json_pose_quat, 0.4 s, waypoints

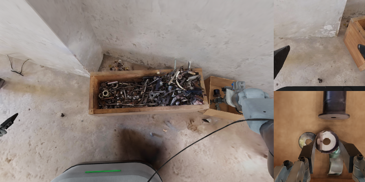R 366 -697 39, 14 -10 -98, -11 -99 8, 38. L 308 324 398, 80 -22 -56, -27 -96 0, 101. Camera 227 -158 868, 27 -1 -96, -5 -100 0
{"right": {"position": [0.366, -0.697, 0.039], "rotation": [0.046, 0.995, -0.052, 0.075], "gripper": 0.038}, "left": {"position": [0.308, 0.324, 0.398], "rotation": [0.063, 0.874, -0.123, 0.466], "gripper": 0.101}}

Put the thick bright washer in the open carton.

{"right": {"position": [0.365, -0.704, 0.034], "rotation": [0.049, 0.994, -0.053, 0.078], "gripper": 0.052}}
